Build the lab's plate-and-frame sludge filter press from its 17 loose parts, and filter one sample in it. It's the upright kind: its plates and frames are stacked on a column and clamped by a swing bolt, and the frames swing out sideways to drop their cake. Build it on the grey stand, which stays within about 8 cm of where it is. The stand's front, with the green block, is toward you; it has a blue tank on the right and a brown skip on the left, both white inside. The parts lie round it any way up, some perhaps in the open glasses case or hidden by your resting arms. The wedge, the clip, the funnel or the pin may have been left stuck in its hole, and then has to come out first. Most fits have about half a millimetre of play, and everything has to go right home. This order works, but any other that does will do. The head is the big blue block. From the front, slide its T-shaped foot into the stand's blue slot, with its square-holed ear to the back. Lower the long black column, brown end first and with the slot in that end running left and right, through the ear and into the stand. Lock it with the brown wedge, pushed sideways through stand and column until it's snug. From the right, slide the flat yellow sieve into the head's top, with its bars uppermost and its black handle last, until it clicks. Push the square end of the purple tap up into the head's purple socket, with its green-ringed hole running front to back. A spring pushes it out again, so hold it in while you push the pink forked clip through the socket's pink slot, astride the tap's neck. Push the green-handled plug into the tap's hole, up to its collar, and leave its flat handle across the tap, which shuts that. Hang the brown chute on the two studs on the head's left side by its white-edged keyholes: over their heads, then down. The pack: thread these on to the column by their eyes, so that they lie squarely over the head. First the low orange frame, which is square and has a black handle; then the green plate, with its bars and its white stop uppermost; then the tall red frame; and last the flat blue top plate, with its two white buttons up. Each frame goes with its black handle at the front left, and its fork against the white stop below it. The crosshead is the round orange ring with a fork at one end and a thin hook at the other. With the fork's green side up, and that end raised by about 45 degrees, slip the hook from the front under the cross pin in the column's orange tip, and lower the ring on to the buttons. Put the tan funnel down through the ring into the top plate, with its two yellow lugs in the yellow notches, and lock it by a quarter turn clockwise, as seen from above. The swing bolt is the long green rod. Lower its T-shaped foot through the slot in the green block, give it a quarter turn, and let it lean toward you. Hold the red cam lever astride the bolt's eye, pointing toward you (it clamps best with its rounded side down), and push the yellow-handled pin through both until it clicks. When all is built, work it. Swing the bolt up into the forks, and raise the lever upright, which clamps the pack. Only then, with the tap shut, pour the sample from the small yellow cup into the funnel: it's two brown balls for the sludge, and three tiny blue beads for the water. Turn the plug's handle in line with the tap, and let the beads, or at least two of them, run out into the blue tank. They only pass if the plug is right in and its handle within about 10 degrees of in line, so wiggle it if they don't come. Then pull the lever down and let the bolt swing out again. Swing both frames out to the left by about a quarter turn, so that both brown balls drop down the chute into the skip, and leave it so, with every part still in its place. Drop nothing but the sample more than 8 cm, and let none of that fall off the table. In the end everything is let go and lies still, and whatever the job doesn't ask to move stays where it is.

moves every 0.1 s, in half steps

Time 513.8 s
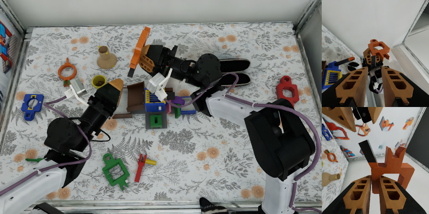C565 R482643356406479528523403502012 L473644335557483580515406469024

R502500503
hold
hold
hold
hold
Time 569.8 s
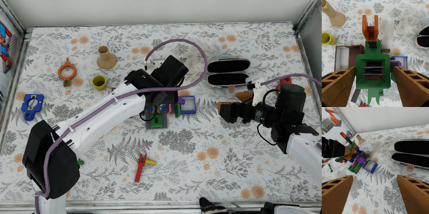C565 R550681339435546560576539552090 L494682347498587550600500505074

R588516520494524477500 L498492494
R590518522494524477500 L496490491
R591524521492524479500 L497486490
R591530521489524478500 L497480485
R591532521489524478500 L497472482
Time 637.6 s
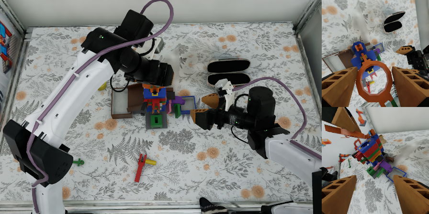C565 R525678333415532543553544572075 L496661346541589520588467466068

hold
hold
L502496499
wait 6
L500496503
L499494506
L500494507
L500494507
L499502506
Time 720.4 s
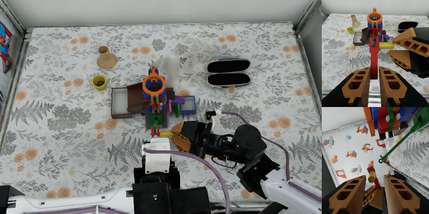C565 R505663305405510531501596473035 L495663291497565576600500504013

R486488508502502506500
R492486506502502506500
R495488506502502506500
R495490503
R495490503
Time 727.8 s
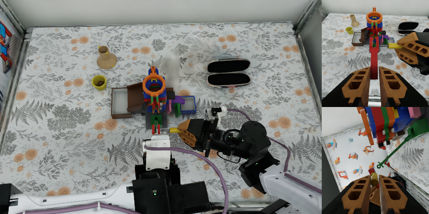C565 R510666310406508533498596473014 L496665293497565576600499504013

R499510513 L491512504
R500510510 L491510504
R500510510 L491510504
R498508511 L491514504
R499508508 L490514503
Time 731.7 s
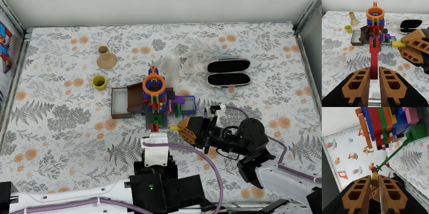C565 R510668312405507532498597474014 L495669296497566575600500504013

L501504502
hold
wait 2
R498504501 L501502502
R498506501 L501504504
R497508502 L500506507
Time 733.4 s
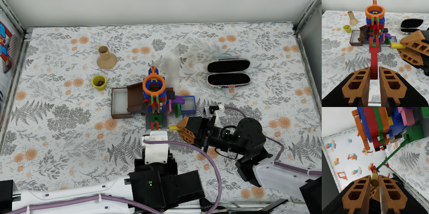C565 R509670313405507532499596473014 L495672298497566575600499504013

hold
hold
hold
hold
hold
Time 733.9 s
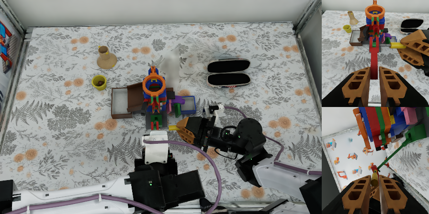C565 R509670313405507532498597474014 L495672298497566575600499504013

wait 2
R497504500
R497504500
R496504498
R497502500
R496502501
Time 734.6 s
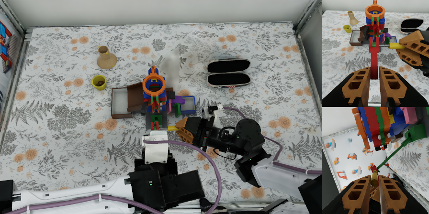C565 R508670313405507532498597474014 L495672298497566575600499504013

R494502502
R493500500
R493498500
R490498500
R488498501
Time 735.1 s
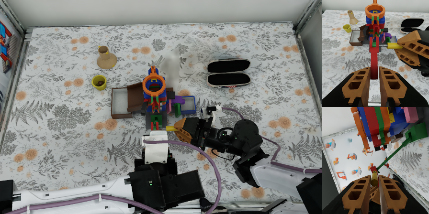C565 R507671312406507532498597474014 L495672298497566575600499504013

R486498500499498498490
R486498500
R490500500
R490500500
R490500500
R490500500
R490500500
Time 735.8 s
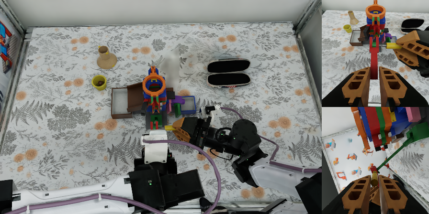C565 R506671313406507533498597475014 L495672298497566575600499504013

R492500499
R492500499
R492500499
R492500499
R492500499
R492500499
R492500499
R492500499
R492500499
R490498497 L500498500499502498490
R490498497 L500496500
R489498498 L500496500
R488498497 L503496498
R485498496 L505498497
R484498494 L505498497
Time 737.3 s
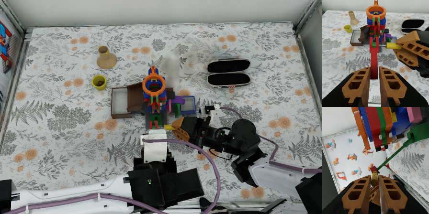C565 R506670313406507533498597475014 L494672298497566575600500505013

R481498494 L506498498
R480500492497494500490 L509498496498504497490
R477500492497494500490 L511498495498504497490
R480500492497492500490 L511498495498504497490
R481500491497492500490 L513500493498504497490
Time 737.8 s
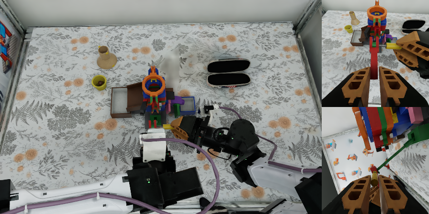C565 R505670313406507534498597475014 L494671299496566575600499506013

R481500491497492500490 L513500493498504497490
R483502490497492500490 L514500492498506497490
R483502490497492500490 L514500492498506497490
R483500490497492500490 L513500493498506497490
R483502490497492500490 L513500493498504497490
R483502490497492500490 L513500493498504497490
R483500490497492500490 L513500493498506497490
R483502490497492500490 L513500493498506497490
R483502490497492500490 L513500493498506497490
R483500490497492500490 L513500493
R483502490497492500490 L513500493
R489502491497494500490 L511500495
R493502490497494500490 L511500495499504498490
R497502492497494500490 L509500496
R503502493497494500490 L509500496
R508502494497494500490 L507500495
R513502493497496500490 L505500497
R510504493 L505500497
R509504491496494498490 L505500497
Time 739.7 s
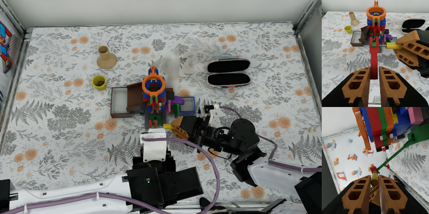C565 R505670314406507534498597475014 L494671299496566575600501504013

R506504491496494498490 L505502497
R506502491497494500490 L505502497
R506504491 L503502498
R507504493
R507504495 L491502501
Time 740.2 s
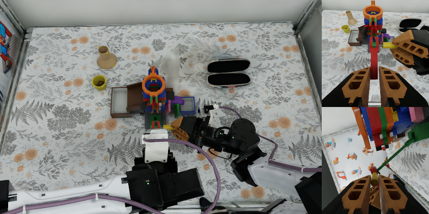C565 R505670313405507532498597475014 L495671298500566575600499502013

R507504495 L491502501
R505502497 L492502503
R504502495 L492502503
R502502496 L492502503
R502502496 L492502503
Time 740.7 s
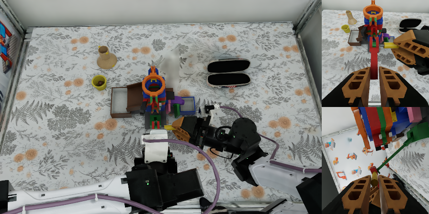C565 R506670313405507531499597474014 L495671298500566575600498502013

R500502497 L494502502
R500502497 L494502502
L494500502
L494500502
L494500502
L494500502
L496500501
L496500501
R497502495 L499500498
R494500495 L500500500501498504490
R491500494 L502500499
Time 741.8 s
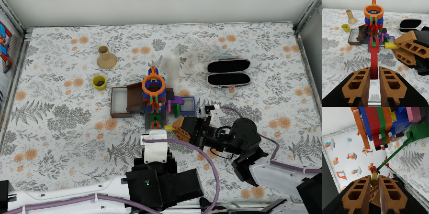C565 R506670313405507531499597474014 L495671298500567575600497503013

R490500497 L503498500
R488498497500498500490 L504498502
R485498496 L506498501
R482498496 L508498501501500504490
R479496495 L510496503
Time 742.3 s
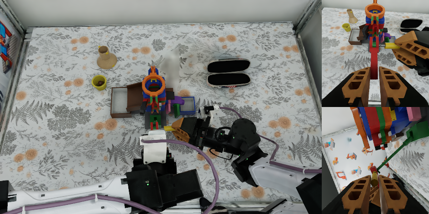C565 R506670312405507531499597474014 L495671297499567574600497504013

R478496493 L513496501
R478496493500496500490 L516496501
R478496493 L517496503501502502490
R475496493500494500490 L518496502
R477494492500492500490 L520496500
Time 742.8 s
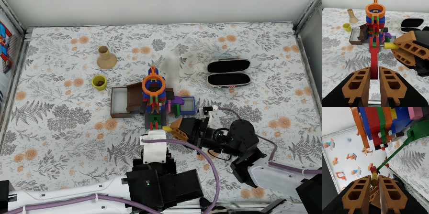C565 R505670312406508532499597474014 L494671297498567574600498504013

R477494492501492502490 L523496501502504499490
R476494490501490502490 L524496500
R476494490501490502490 L524496500
R476494490501490502490 L523496498
R476494490501490502490 L524496500
R476494490501490502490 L524496500
R479494491501492502490 L523496501
R487494492501492502490 L520496500
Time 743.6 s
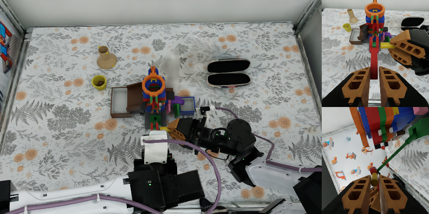C565 R503670312405508530499597474014 L495671297498568574600500504013

R491494491 L518496502
R493494493 L517496503
R494494495 L517496503503502493490
R495494493 L517496503503502493490
R495494493 L517496503501502494490
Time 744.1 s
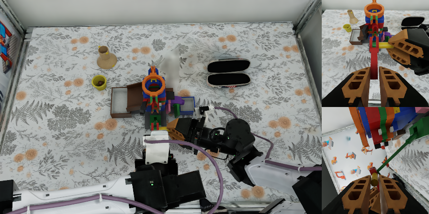C565 R502670312405508530500597474014 L495671297497567574600501504013

R495494493 L516496501501502494490
R497494492 L516496501501502494490
R497494492 L516496501501502492490
R497494492 L516496501501502492490
R497494492 L516496501501502492490
R497496492 L516496501501502492490
R497494492 L516496501501502492490
R497496492 L516496501501502492490
R499496498500498500490 L511498502501502494490
R500498500500500500490 L507498500500500497490
R502498503 L504500499
R503498505500502500490 L503500500500500500490
R503498505500502500516
R503498505500502500516
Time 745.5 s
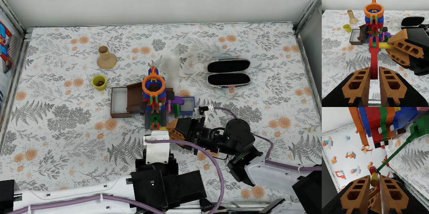C565 R501670310404507526500597474023 L496671297497567574600501503013

R505500507500504500513
R517504527499516498500 L492500499
R520504535499520498500 L492500499
R518504532499520498500 L492500499
R518504529499518498505 L492500499500500503514
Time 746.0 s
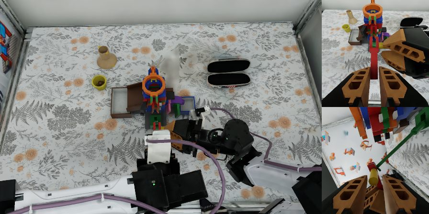C565 R500670309403507524500597474030 L496671297498567574600500503014

R513504522499516498505 L493500497500500503507
R510504515499510498500 L492502499500500503505
R505504507499506498500 L484502499
R504504502 L482504498499498506500
R502504499 L482504498499498506500
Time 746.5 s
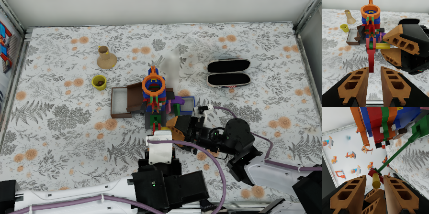C565 R502670312405507529499597475034 L498671297500567575600498502020

R502504496 L483504500
R510504493 L483504500499498506511
R516504491 L484504499499498506511
R530506486 L484500494499498506507
R538510480 L486494490
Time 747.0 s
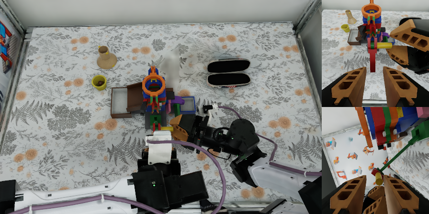C565 R505668312406506533498597476034 L497671297498567574600500503031

R545512473496494498500 L492486481
R541512468496490498500 L497478475
R532512465496488498500 L501470474
R521512468496486498500 L504466478
R512514469495486496500 L502470482
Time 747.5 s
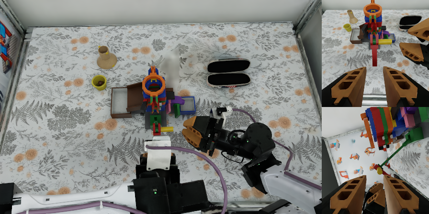C565 R513667311407505535496597476034 L496669293497568574600501502031

R507516473495488496500 L500472483
R506516474495488496500 L500476486
R507518475495488496500 L501476487
R508518477497490495500 L501476487
R508516477498490497500 L501478487
